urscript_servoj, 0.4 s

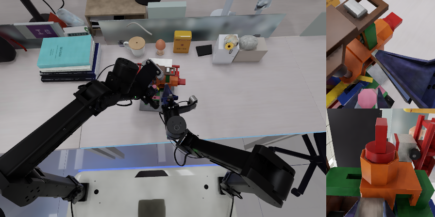R joints 53 90 38 53 45 88, 357 -63 220, 99 10 0, 1 -1 -100, 25. L joints -39 95 93 -41 8 8, 339 -14 255, 44 -57 -69, -79 -61 0, 15. Camera 32 -29 793, 39 -3 -92, -4 -100 1
servoj([0.9320, 1.5674, 0.6714, 0.9295, 0.7918, 1.5396]) # right
rq_move(183) # right
servoj([-0.6720, 1.6595, 1.6183, -0.7194, 0.1444, 0.1425]) # left
rq_move(212) # left

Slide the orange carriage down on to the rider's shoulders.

rq_move(255) # right
servoj([-0.6720, 1.6600, 1.6334, -0.7317, 0.1449, 0.1425]) # left
rq_move(255) # left
